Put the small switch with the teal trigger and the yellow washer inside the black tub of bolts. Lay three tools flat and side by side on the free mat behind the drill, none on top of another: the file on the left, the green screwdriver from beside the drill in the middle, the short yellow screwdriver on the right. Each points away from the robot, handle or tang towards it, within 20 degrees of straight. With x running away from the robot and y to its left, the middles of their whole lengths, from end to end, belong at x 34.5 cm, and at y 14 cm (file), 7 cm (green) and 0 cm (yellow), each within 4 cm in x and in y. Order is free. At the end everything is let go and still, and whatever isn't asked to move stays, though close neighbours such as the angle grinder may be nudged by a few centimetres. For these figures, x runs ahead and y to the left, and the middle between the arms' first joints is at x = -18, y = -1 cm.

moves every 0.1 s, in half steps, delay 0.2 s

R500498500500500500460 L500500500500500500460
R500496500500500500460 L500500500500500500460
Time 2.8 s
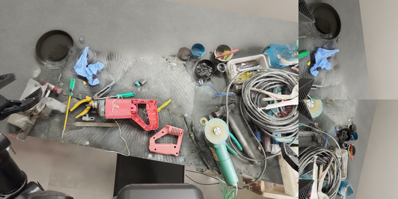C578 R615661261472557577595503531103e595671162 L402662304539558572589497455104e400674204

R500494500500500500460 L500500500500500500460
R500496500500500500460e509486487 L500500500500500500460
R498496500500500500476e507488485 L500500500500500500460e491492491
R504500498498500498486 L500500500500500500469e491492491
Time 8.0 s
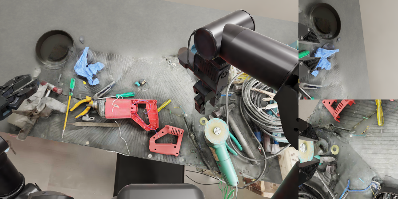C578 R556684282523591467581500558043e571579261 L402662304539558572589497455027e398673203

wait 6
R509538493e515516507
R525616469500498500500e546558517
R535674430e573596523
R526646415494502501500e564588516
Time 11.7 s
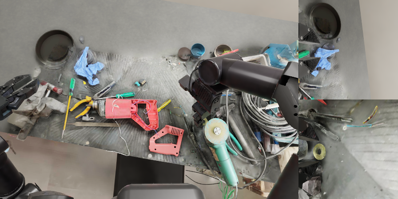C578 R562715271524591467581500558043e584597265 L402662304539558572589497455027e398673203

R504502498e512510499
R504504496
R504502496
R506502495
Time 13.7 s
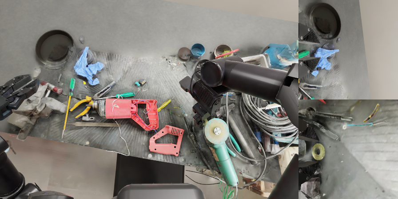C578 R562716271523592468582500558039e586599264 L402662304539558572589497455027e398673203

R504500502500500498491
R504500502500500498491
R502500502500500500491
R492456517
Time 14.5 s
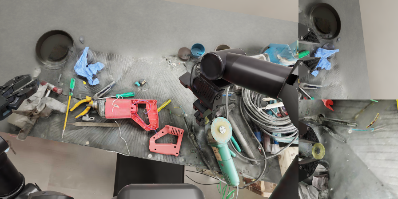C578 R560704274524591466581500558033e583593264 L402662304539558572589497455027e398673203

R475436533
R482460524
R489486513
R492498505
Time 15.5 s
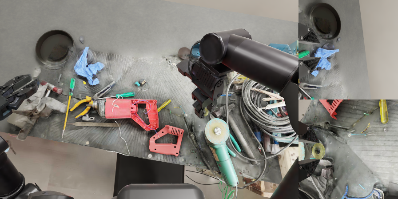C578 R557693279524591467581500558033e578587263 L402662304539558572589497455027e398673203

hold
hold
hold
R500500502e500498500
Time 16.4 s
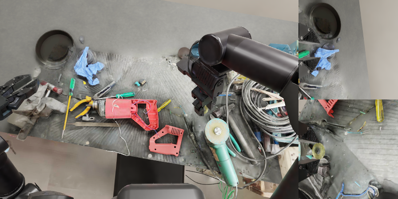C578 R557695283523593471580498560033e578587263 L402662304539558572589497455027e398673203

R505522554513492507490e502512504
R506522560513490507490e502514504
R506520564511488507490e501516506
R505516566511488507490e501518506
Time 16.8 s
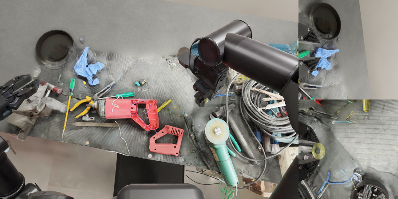C578 R559699295521596482576495565033e579589264 L402662304539558572589497455027e398673203

R503512568513488507490e503516506
R503510566511486507490e502516504
R502506564509486505490e501516506
R502502560509486505490e500516504
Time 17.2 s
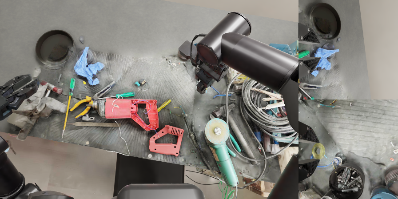C578 R560701310518598493569492572033e579592265 L402662304539558572589497455027e398673203

R502500556509486505490e502516504
R505498548506488503490e502514504
R504498542504490502490e500514504
R504496536504490502490e500514504
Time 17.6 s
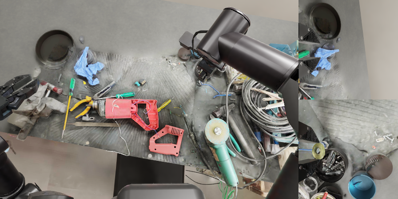C578 R561700322516599501562489578033e579594265 L402662304539558572589497455027e398673203

R503498528502492502490e502510502
R504498518500494500490e500508502
R503500510e500506502
Re500502500
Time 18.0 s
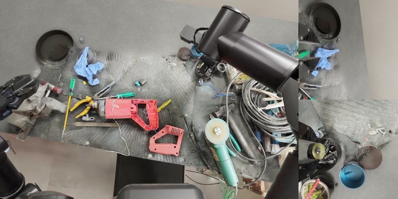C578 R562699329516599504557488581033e579596266 L402662304539558572589497455027e398673203

R500504498
R500504496
R502504496
R502504498
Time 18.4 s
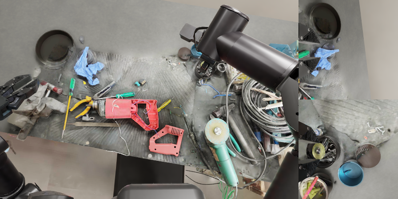C578 R562699330516599504557488581033e579596266 L402662304539558572589497455027e398673203

hold
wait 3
R504512502
R506522503
R506530503
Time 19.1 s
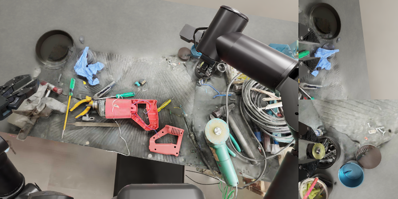C578 R562700329516599503557488581033e579597266 L402662304539558572589497455027e398673203

R504526504
R504528502
R504528502
R504530500
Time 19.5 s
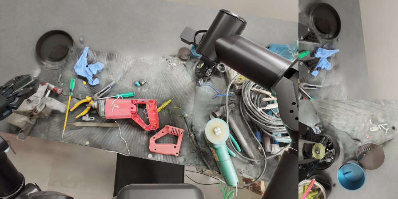C578 R563705330516599503557488581033e579600267 L402662304539558572589497455027e398673203

R502518502
R500508502500500500514
R498500502502500502508
R498500500502500502506e508506499
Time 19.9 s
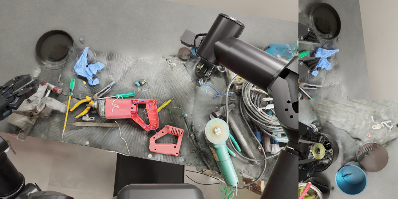C578 R564709330516599503557488581034e579603267 L402662304539558572589497455027e398673203

hold
hold
hold
R496472498
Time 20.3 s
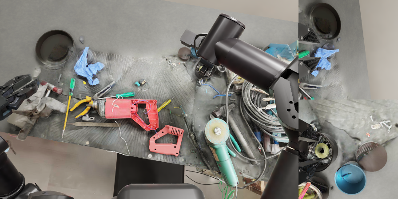C578 R564709330516599504557488581040e580602267 L402662304539558572589497455027e398673203

R492444499
R474442503500482502500
R462458500500466502500
R459468492500460502500
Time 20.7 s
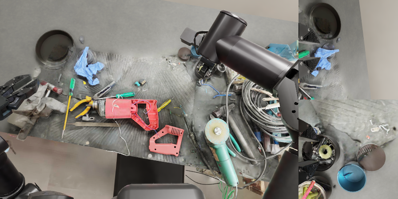C578 R561702329515599504553489584040e580598266 L402662304539558572589497455027e398673203

R459468494500460502500
R461466496500462502500
R459468494502460504500
R459468494502460504500e515476486
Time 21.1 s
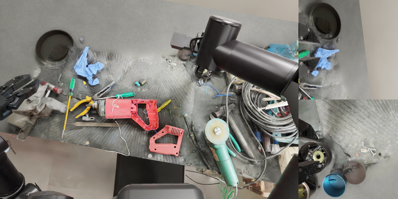C578 R553697328511599507527491596040e581591264 L402662304539558572589497455027e398673203

R461468494500462502500
R474480497500478502500
R492490501502494502500
R500496502
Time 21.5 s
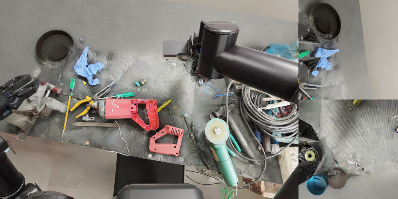C578 R545692326507599509504491599040e583587262 L402662304539558572589497455027e398673203

R500496504
R498496504
R498496504
R498496502
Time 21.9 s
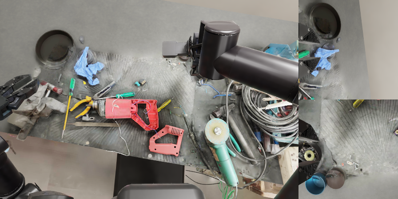C578 R545691326507599509504491599040e583587262 L402662304539558572589497455027e398673203

hold
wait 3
R488504503500494500500e494504505
R452512505500480502500e485516512
R403526500496460504500e472532521
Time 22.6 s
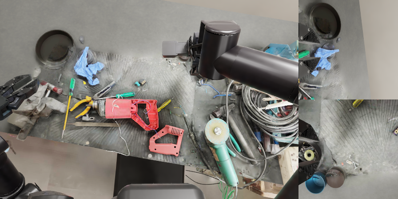C578 R545691327507599511502489599040e582588263 L402662304539558572589497455027e398673203

R364538488495446507500e461548528
R344544472495438509500e455558529
R339546454495432507500e454564527
R352542445494434505500e454566523
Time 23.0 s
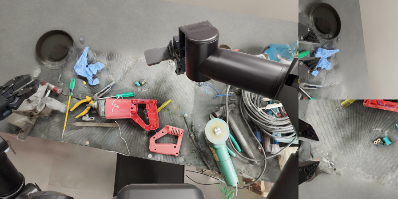C578 R521696327500599512467489594040e576595266 L402662304539558572589497455027e398673203

R371536441494444505500e457560516
R402528450496458504500e467548511
R440518464496474502500e479532506
R476510480498490500500e490516503
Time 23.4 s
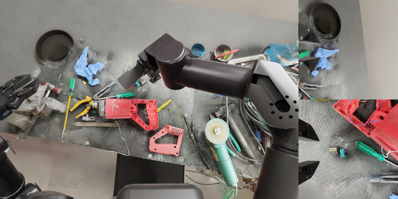C578 R498701319494599509435489575040e569604270 L402662304539558572589497455027e398673203

R493504493
R497504494
R500504496
R500504496
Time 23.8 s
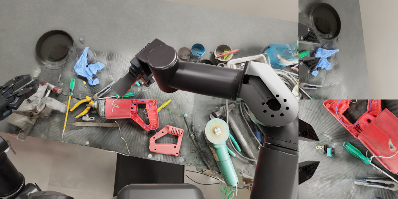C578 R493702316493599508430489570040e567607270 L402662304539558572589497455027e398673203

R500504496
R498502496
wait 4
R500512500
R500524500498498500500
R502532500
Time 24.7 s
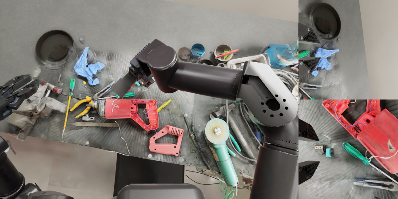C578 R492703316493599508429489570040e566608270 L402662304539558572589497455027e398673203

R502532502
R502528500e504534500
R500528500e504538500
R498532498
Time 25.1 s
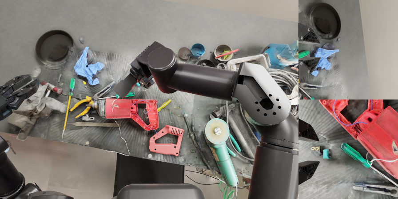C578 R493708316493599508429490569040e566611271 L402662304539558572589497455027e398673203

R498532502
R496526502
R500514500500498500473
R500504502502498500473e504514500
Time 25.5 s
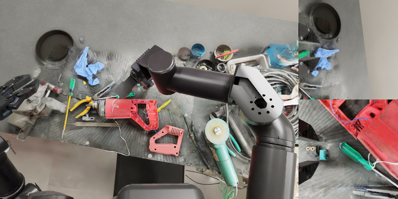C578 R492715316493599507429490570040e566617271 L402662304539558572589497455027e398673203

R500502504502500500480e506512499
R500502498498502500486
R502500500500500500486
R502500500500500500486
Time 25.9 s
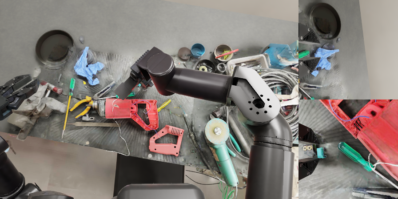C578 R492715316493599508428490569028e566619270 L402662304539558572589497455027e398673203

R504472498
R506444495
R541428512502484500490
R579430524502468498490
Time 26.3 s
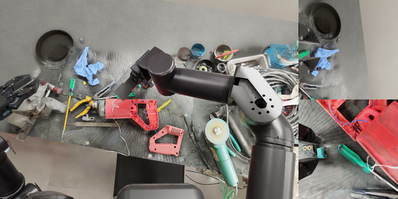C578 R493711315493600507428490569028e569616270 L402662304539558572589497455027e398673203

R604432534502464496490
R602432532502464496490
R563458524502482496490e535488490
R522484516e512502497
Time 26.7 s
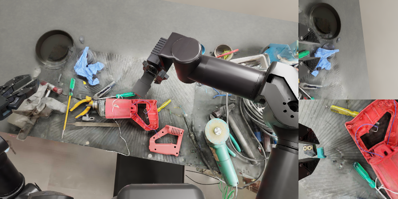C578 R509698318493600504412492547027e578610268 L402662304539558572589497455027e398673203

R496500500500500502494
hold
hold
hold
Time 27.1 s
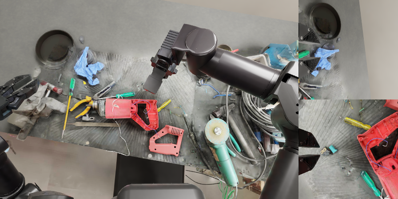C578 R512696319494600504412492546014e582609267 L402662304539558572589497455027e398673203

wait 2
R500512500500494498529
R498524496498490496529
R495530494498488496522
R497532494498488496508
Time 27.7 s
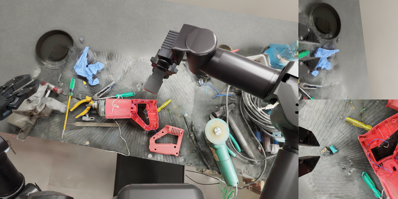C578 R512698319495600504410493543034e581610268 L402662304539558572589497455027e398673203

R498530496498490496500
R497530494498490496500
R495530494498488496500
R495532494497488494500
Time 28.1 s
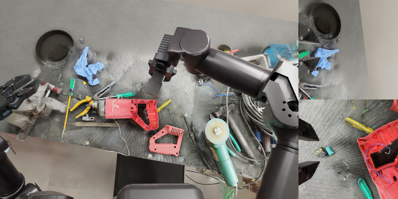C578 R512703319497600502407496536042e577612269 L402662304539558572589497455027e398673203

R498532496497488494500
R497532494498488496500e482532502
R498532498498494498500e490532501
R495532494
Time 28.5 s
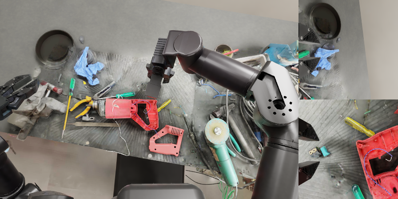C578 R511709318500600501404499528042e573615270 L402662304539558572589497455027e398673203

R498530498
R500526498
R500516498500500500471
R500506498500500500471
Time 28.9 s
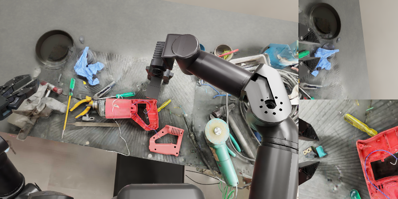C578 R511715318500600500404500527042e572620270 L402662304539558572589497455027e398673203

R500500500500500500478
R500500500500500500489
R500500500500500500489
R500500500500500500489
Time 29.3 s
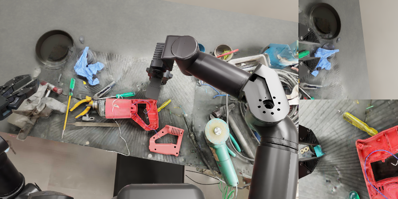C578 R511716318500600500404500527025e572620270 L402662304539558572589497455027e398673203

R500472500
R500444500
R525436512502484500490
R550446519502468500490e520484496
R569454525502464500490e516490496
R563456522500464502490
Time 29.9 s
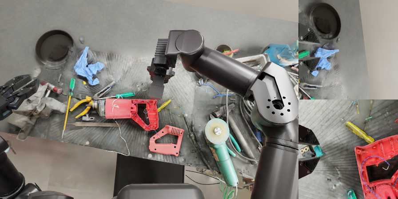C578 R516706318500600500401500514025e574616269 L402662304539558572589497455027e398673203

R563456522502464500490
R563452526502462500490
R534470517502478500490
R509486511
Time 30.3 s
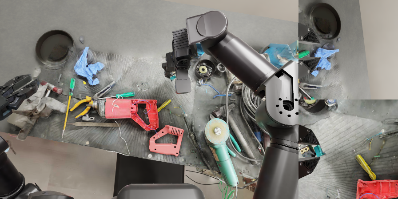C578 R527699321500600499401500489025e575614269 L402662304539558572589497455027e398673203

R498496502
R500496502
R498496502
R500496502
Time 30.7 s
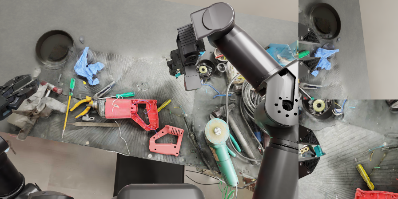C578 R530697322500600500401500483025e574613269 L402662304539558572589497455027e398673203

hold
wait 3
R502502502e500500500
R509504507504498500490e504496500
R521508512506492499490e512492497
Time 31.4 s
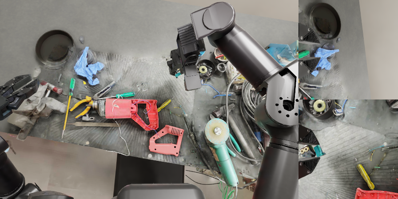C578 R530696322500600500401500484025e575612269 L402662304539558572589497455027e398673203

R534508515508490499490e520488496
R544508518510488499490e527484493
R552508517512484499490e533480491
R558508514510482499490e535480488
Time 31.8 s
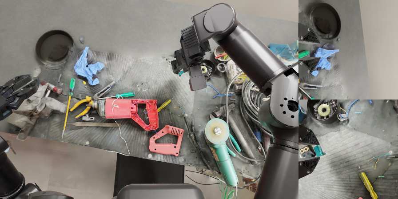C578 R536698326500600507403501477025e577610269 L402662304539558572589497455027e398673203

R562506512508480497490e533480489
R565502507506480497490e531480487
R565500503504482498490e533480487
R566498501502484496490e529482487
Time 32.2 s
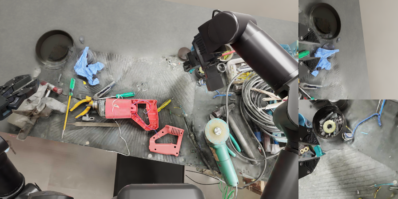C578 R548700329499599513407504463025e584607266 L402662304539558572589497455027e398673203

R560498498499484494490e525484487
R550496495500488496490e521488490
R538496494500492498490e519490490
R526498495e512494495
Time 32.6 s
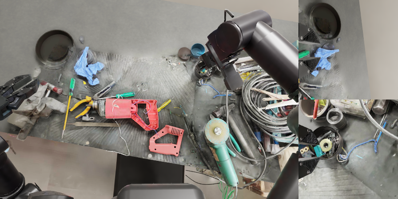C578 R560699329500599514412507453025e589604264 L402662304539558572589497455027e398673203

R510500497e502498500
hold
hold
hold
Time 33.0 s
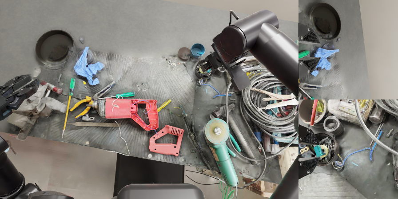C578 R563699329500599514413507452025e591603263 L402662304539558572589497455027e398673203

hold
R502512502
R500524504
R500534502
R500532498
R500530500
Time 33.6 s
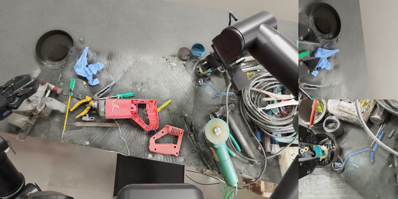C578 R563702330500599515413508452025e591604263 L402662304539558572589497455027e398673203

R500532500e487508507
R500534500
R502520500
R500508500500498498514
